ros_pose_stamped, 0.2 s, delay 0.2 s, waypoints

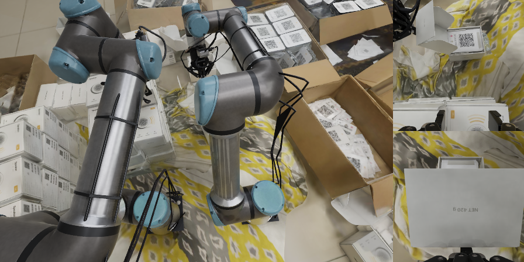R 559 -33 192, -43 -11 -90, -25 97 0, 0. L 372 181 410, 4 -25 -97, -99 -15 0, 56. Camera -111 41 973, 46 -2 -89, -9 -100 -2
right_pose: {position: {x: 0.5594, y: -0.0330, z: 0.1917}, orientation: {x: 0.124, y: -0.966, z: 0.030, w: 0.226}}
right_gripper: {position: 0.0000}
left_pose: {position: {x: 0.3717, y: 0.1809, z: 0.4098}, orientation: {x: 0.753, y: -0.645, z: 0.097, w: 0.086}}
left_gripper: {position: 0.0560}

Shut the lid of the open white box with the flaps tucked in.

right_pose: {position: {x: 0.4652, y: -0.0585, z: 0.2204}, orientation: {x: 0.124, y: -0.966, z: 0.031, w: 0.226}}
right_gripper: {position: 0.0003}
left_pose: {position: {x: 0.3720, y: 0.1807, z: 0.4097}, orientation: {x: 0.754, y: -0.644, z: 0.097, w: 0.086}}
